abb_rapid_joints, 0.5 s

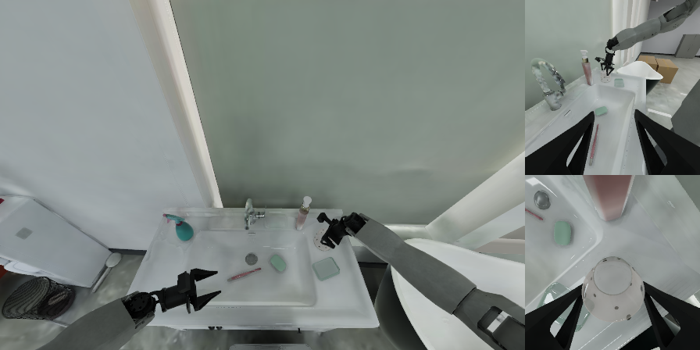R joints -22 -46 48 81 -17 -44 33, 559 -268 213, 21 26 -94, 76 -65 0, 84. L joints -24 69 -27 -110 39 -27 31, 318 206 374, 33 -93 -17, -94 -34 1, 59. Torso joints -112. Base. Camera 159 58 1039, 71 -1 -71, 0 -100 1
T_ROB_R: MoveAbsJ [-21.9,-45.5,47.5,81.2,-16.5,-44.1,33.3], vmax, fine, tool0;
T_ROB_R: g_MoveTo 83.8;
T_ROB_L: MoveAbsJ [-24.1,68.5,-26.7,-109.7,39.3,-27.5,31.3], vmax, fine, tool0;
T_ROB_L: g_MoveTo 59.1;
Set_torso [-111.5];
Set_base [0.0,0.0,0.0];

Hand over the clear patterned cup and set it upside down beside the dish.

T_ROB_R: MoveAbsJ [-22.0,-45.4,47.5,81.0,-16.5,-44.0,33.3], vmax, fine, tool0;
T_ROB_R: g_MoveTo 90.0;
T_ROB_L: g_MoveTo 60.1;
Set_base [-0.1,0.0,0.0];
